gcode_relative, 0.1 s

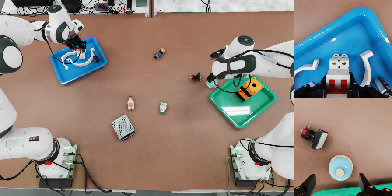R 415 -379 72, 0 2 -100, 50 -87 -2, 84. L 633 475 61, 0 0 -100, -2 -100 0, 38. Camera -76 2 1064, 35 3 -94, 1 -100 -3

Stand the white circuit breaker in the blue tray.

T1 G91 G1 X0.2 Y-0.1 Z-6.0 A0.0 B0.0 C0.0 S84.2
T2 G91 G1 X0.0 Y-0.2 Z-0.6 A0.0 B0.0 C0.0 S0.0
